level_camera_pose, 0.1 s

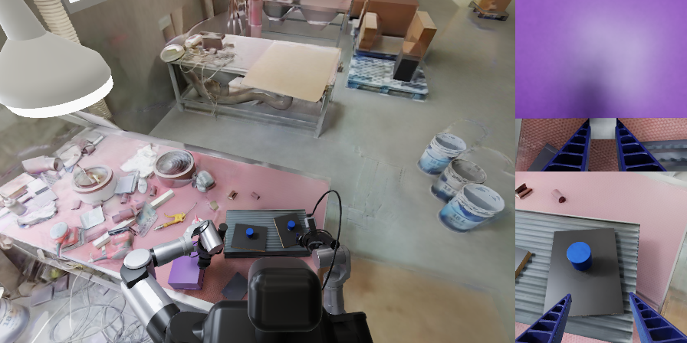R 240 1033 529, -17 66 73, 97 1 22, 62. L -232 1134 425, -27 96 0, 3 1 100, 26. Camera 1234, 1 75 66, 100 -2 0
R560758382483566573597501522062 L442784356473596500503501600026

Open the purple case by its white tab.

R556759387480573566596500529062 L437776356468595501503500600019
